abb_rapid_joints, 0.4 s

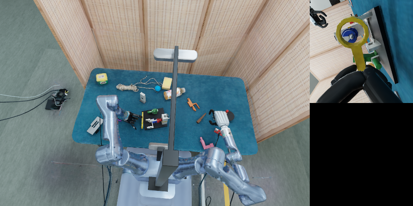R joints -25 -93 69 -104 -159 16 36, 355 -320 196, 21 70 -68, 92 9 37, 39, tips -33 97 115, -52 126 135, -52 87 95, -55 85 65, -70 83 53. L joints -81 -82 35 -73 -68 -25 0, 373 153 62, 33 -94 -9, 31 20 -93, 16, tips 19 102 111, 43 112 135, 38 76 82, 48 74 63, 62 70 51. Camera -155 32 1297, 47 2 -88, 8 -100 2
T_ROB_R: MoveAbsJ [-25.4,-92.7,69.5,-104.3,-159.4,15.6,36.1], vmax, fine, tool0;
T_ROB_R: g_MoveTo 38.6;
T_ROB_R: Set_thumb [-32.8,96.9,114.7];
T_ROB_R: Set_index [-52.0,126.2,135.4];
T_ROB_R: Set_middle [-52.5,86.9,95.0];
T_ROB_R: Set_ring [-55.1,84.7,64.8];
T_ROB_R: Set_little [-70.4,82.8,53.1];
T_ROB_L: MoveAbsJ [-80.7,-82.4,34.8,-72.7,-67.6,-25.0,0.1], vmax, fine, tool0;
T_ROB_L: g_MoveTo 16.5;
T_ROB_L: Set_thumb [19.2,101.5,110.9];
T_ROB_L: Set_index [43.5,111.8,135.5];
T_ROB_L: Set_middle [38.2,76.0,82.4];
T_ROB_L: Set_ring [48.3,74.5,63.3];
T_ROB_L: Set_little [62.3,70.0,51.2];

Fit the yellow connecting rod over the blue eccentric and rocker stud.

T_ROB_R: g_MoveTo 43.9;
T_ROB_R: Set_thumb [-32.7,97.0,114.5];
T_ROB_R: Set_index [-52.0,125.9,135.4];
T_ROB_L: MoveAbsJ [-83.2,-90.4,41.9,-59.6,-62.3,-38.7,-23.5], vmax, fine, tool0;
T_ROB_L: g_MoveTo 0.0;
T_ROB_L: Set_thumb [19.2,101.5,111.0];
T_ROB_L: Set_index [43.5,111.6,135.4];
T_ROB_L: Set_little [62.3,70.0,51.1];
